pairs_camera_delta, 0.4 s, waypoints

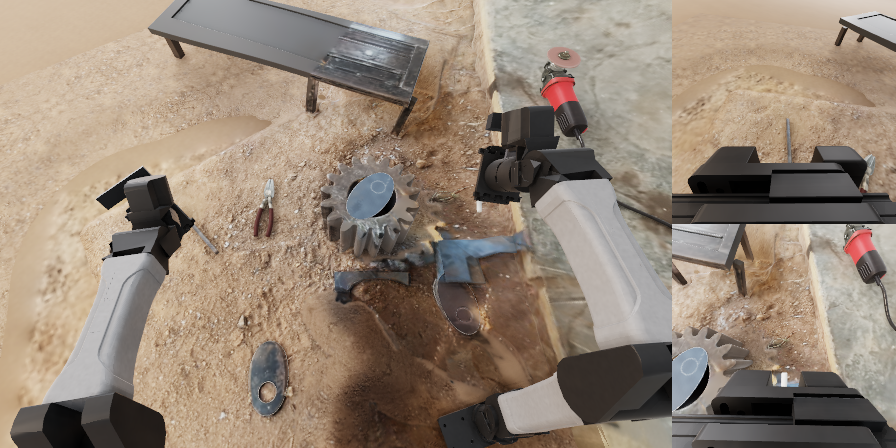R 301 -55 651, 13 -13 98, 98 15 -11, 6. L -362 2 703, -50 -24 83, 72 -65 24, 23. Camera 764, -1 -44 -90

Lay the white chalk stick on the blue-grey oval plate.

R: position x=-175 y=-40 z=+20 rotation rx=+2.1 ry=-15.0 rz=-27.1 grip=-6 | L: position x=+0 y=+0 z=+0 rotation rx=+0.1 ry=+0.0 rz=+0.0 grip=+1
